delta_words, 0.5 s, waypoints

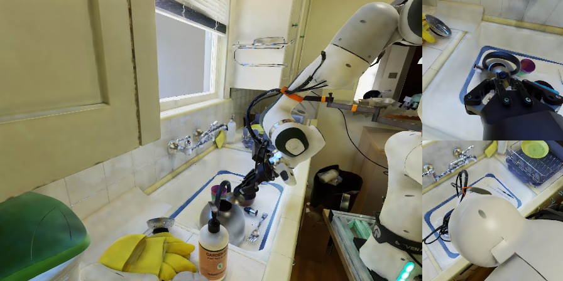R 115 434 668, -69 71 13, 20 1 98, 27. Camera 636, 1 33 94, 100 -3 0

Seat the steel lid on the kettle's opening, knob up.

R right 3 down 8 near 16 cw 7 tipright 2 close 27
